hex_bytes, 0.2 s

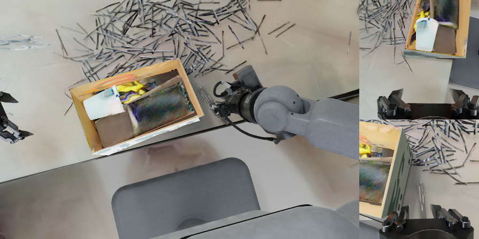R 97 1134 234, -34 91 23, 81 16 56, 39. L -357 990 166, 28 96 4, 48 -10 -87, 87. Camera 1199, 0 99 16, 100 0 0

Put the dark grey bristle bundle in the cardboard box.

7DB7F78387FB7FC7A18C3800800800800800800000
